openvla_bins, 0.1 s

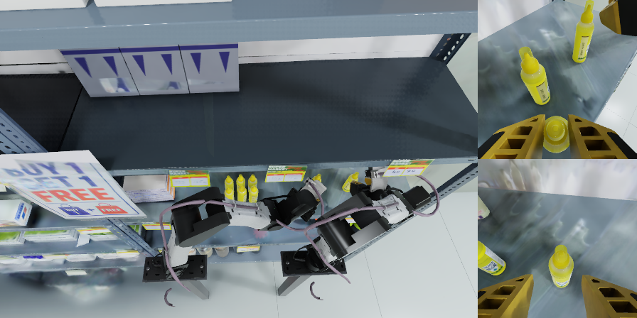R 420 80 957, -18 -45 88, 98 -17 12, 42. L 250 128 954, 64 -22 73, 67 64 -39, 19. Camera 984, -1 -52 -85

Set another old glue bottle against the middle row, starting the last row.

128 128 128 128 128 128 115 126 125 123 127 127 127 27
